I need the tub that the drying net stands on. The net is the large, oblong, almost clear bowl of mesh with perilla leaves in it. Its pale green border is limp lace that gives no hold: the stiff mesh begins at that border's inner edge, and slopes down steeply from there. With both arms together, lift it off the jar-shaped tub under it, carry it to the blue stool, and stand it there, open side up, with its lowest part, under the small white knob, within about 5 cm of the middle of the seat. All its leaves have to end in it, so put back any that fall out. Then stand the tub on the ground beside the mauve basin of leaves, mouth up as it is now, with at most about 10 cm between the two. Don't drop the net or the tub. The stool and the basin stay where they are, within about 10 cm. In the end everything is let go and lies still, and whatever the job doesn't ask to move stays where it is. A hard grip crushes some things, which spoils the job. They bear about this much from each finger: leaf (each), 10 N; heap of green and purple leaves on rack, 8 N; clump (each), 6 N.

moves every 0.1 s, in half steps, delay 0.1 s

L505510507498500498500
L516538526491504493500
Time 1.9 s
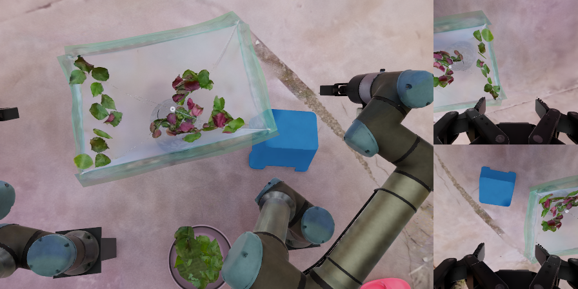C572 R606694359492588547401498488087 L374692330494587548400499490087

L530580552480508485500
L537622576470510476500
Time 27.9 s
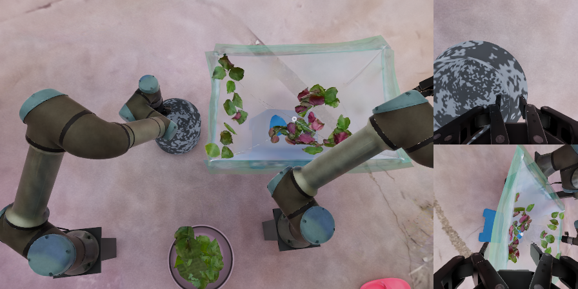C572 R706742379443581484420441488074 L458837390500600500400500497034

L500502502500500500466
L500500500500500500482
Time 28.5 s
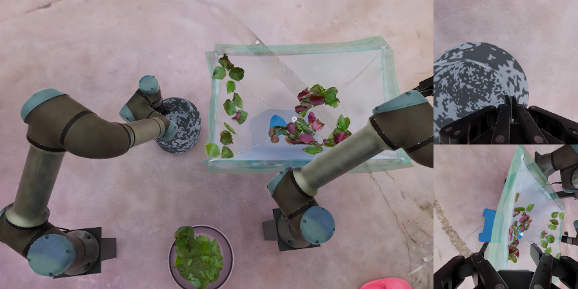C572 R706742379443581484420441488074 L458838390500600500400500498005

L498492498
L498482498
L498464498
L501448504
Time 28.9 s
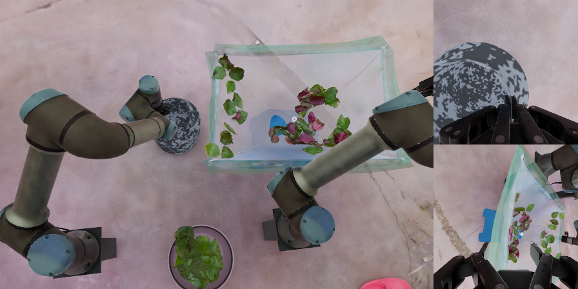C572 R706742379443581484420441488074 L457837390500600499400499498004

L500448502
L500456502
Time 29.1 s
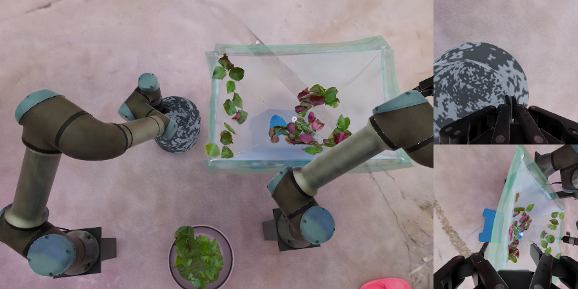C572 R706742379443581484420441488074 L458832390500600499400500498004

L500476502
L500488502
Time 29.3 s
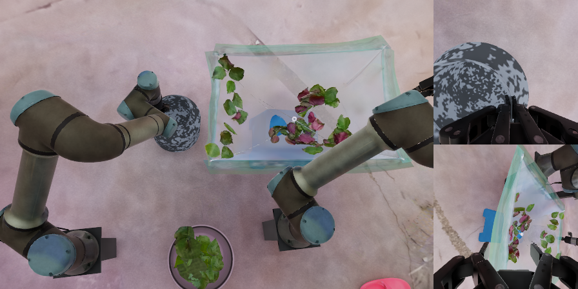C572 R706742379443581484420441488074 L458829390500600499400500498004

L500494502
L500494502
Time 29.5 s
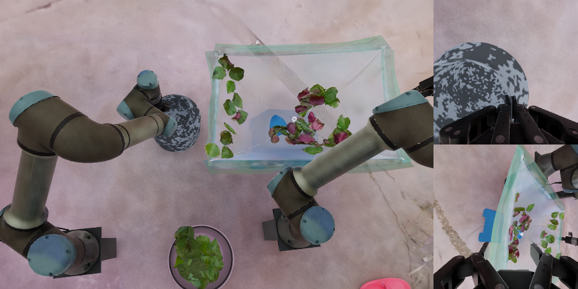C572 R706742379443581484420441488074 L458828390500600499400500498004

L500494502
L500494502
L500496502
hold
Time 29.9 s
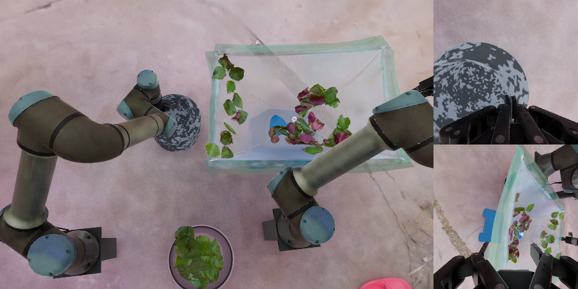C572 R706742379443581484420441488074 L458828390500600500400500498004

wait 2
L510502484500504500495
L538512440500512500495
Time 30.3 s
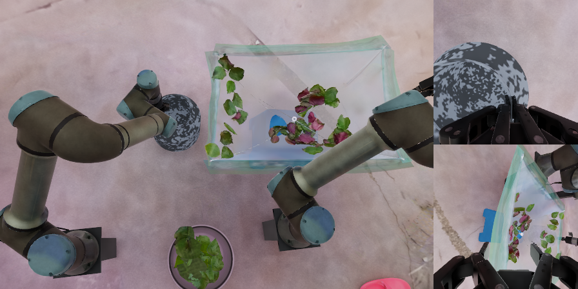C572 R706742379443581484420441488074 L458828390500600500400500498004

L571524375500526500495
L591530315500536500495
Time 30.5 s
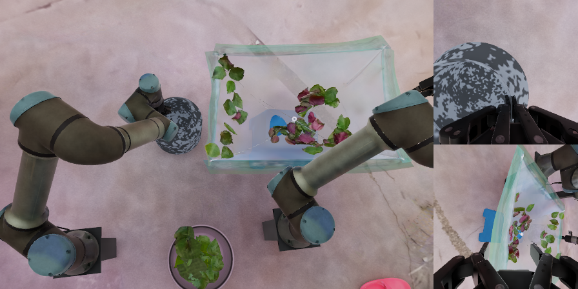C572 R706742379443581484420441488074 L461829384500600500400500502004

L584528278500544500495
L563524263500546500495
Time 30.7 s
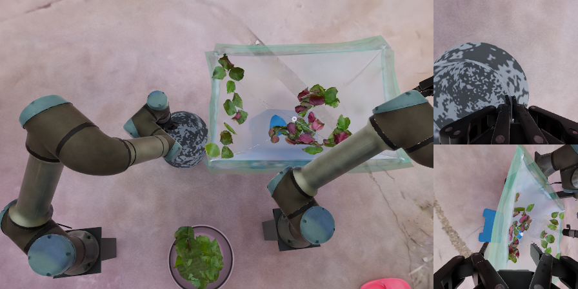C572 R706742379443581484420441488074 L470832366500600500401500515004

L534516269500546500495
L507508295500542500495
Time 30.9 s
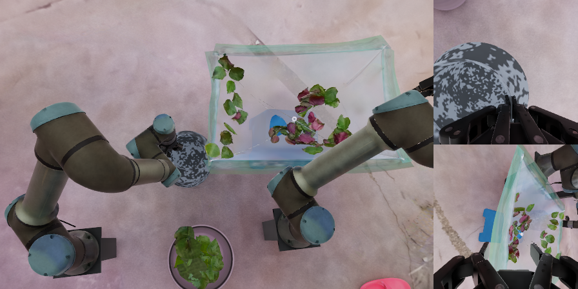C572 R706742379443581484420441488074 L474834349500600500403500526004

L491500340500534500495
L488498399500522500495
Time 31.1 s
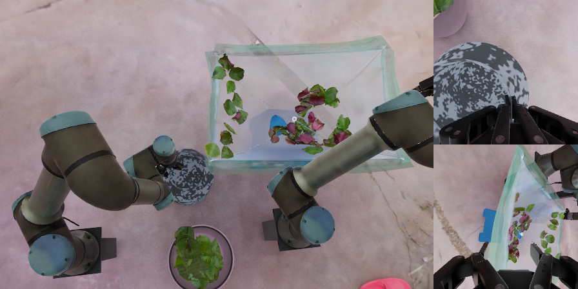C572 R706742379443581484420441488074 L476835329500600500408500539004

L494498456500510500495
L499500490
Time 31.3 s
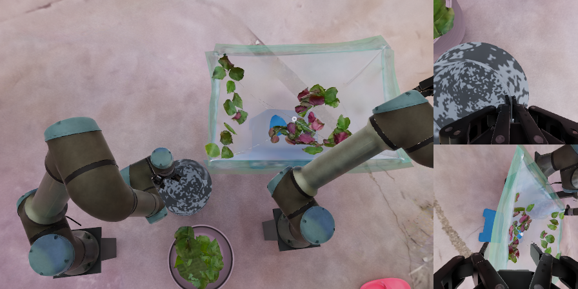C572 R706742379443581484420441488074 L474834317500600500412500547005

hold
hold
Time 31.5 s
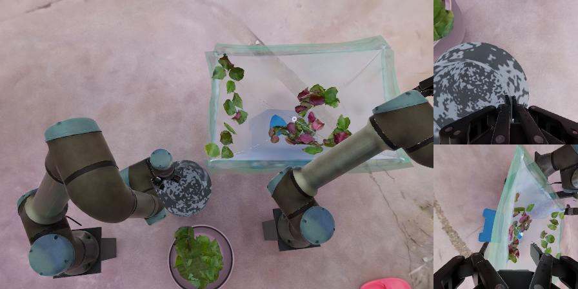C572 R706742379443581484420441488074 L474834317500600500412500548005

hold
L500502500
L500504500
L500506500
L500508500
L500508500
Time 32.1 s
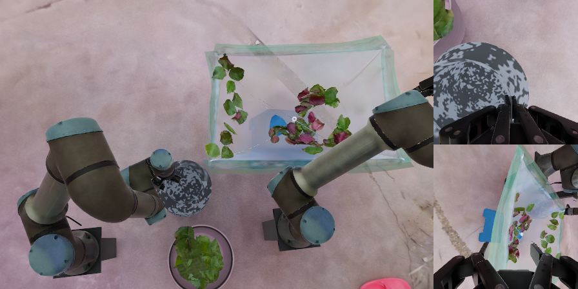C572 R706742379443581484420441488074 L474835317500600500412500548005

L500506500
L500504500
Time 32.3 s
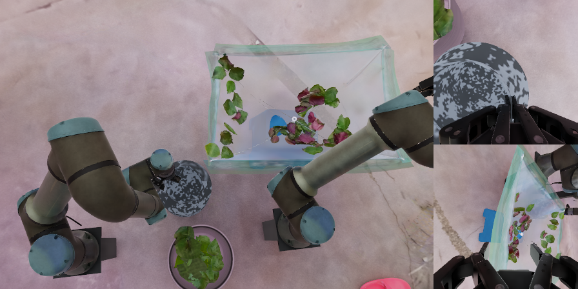C572 R706742379443581484420441488074 L474835317500600500412500548005

L500506500
L500506500
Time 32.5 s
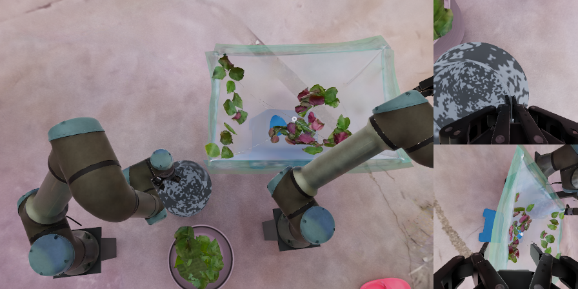C572 R706742379443581484420441488074 L474836317500600500412500548005

L500508500
L500506500
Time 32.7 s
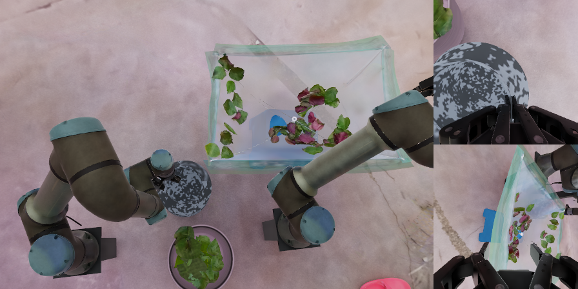C572 R706742379443581484420441488074 L474836317500600500412500548005

L500506498
hold
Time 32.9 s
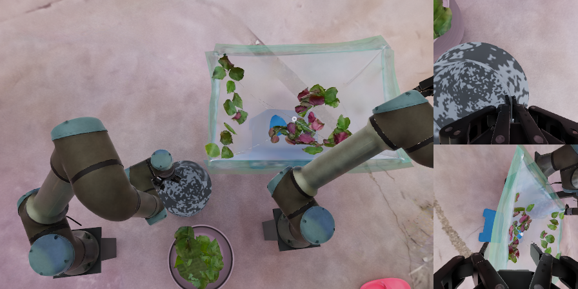C572 R706742379443581484420441488074 L474837317500600500412500548005

hold
hold
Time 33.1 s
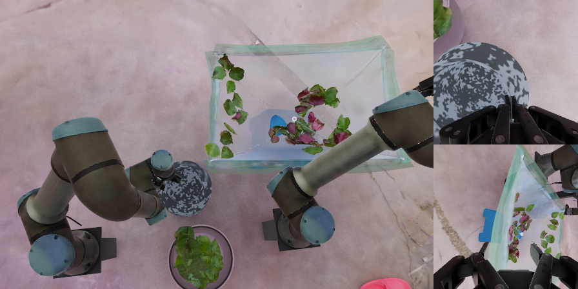C572 R706742379443581484420441488074 L474837316500600500412500548005

hold
L498500500500500500540
L498500500500500500540
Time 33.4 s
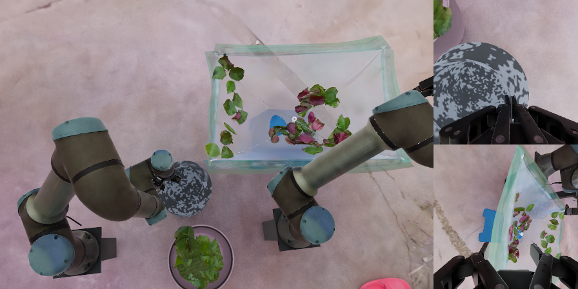C572 R706742379443581484420441488074 L474837316500600500412500548005

L498500500500500500540
L500500500500500500535
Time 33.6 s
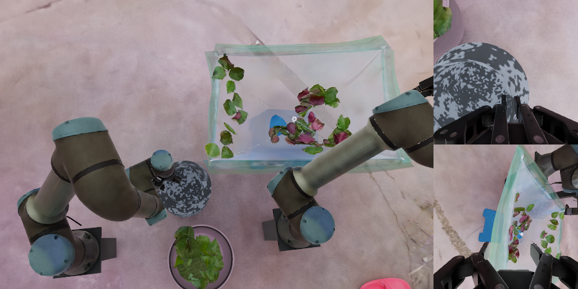C572 R706742379443581484420441488074 L474837316500600500412500548023

L500496500500500500522
L500494500500500500510
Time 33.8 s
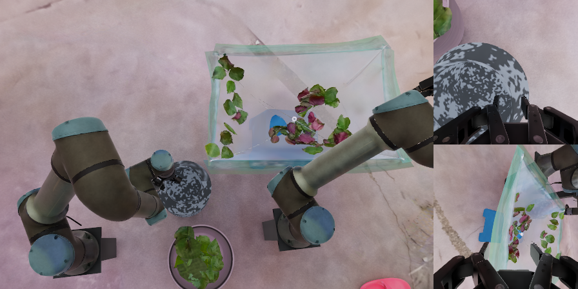C572 R706742379443581484420441488074 L474837316500600500412500548042

L500480500
L500468500
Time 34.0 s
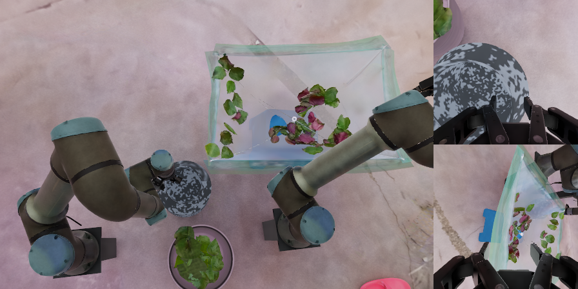C572 R706742379443581484420441488074 L474836316500600500412500548052

L500442500
L500428500
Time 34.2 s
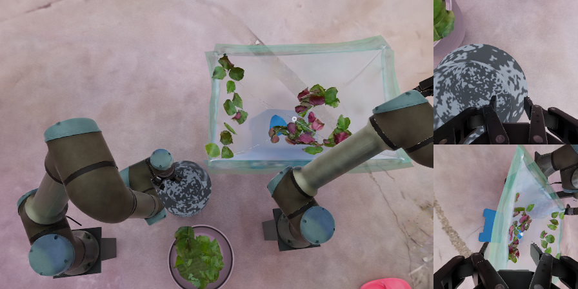C572 R706742379443581484420441488074 L474834316500600500412500548052

L500416502
L500418502
